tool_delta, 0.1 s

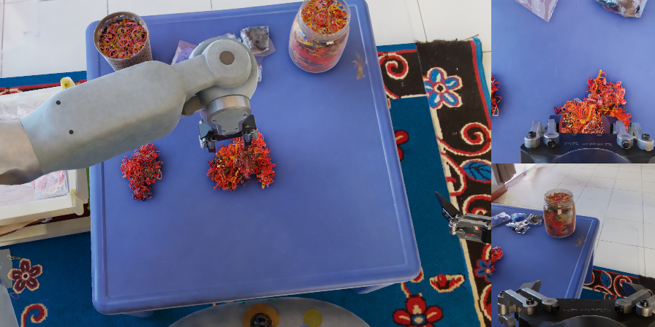R 338 804 222, -30 58 76, 93 1 36, 104. L -29 931 319, 1 100 1, 98 -1 19, 52. Camera 994, 0 96 30, 100 0 0

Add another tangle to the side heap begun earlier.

L497499523501499500501
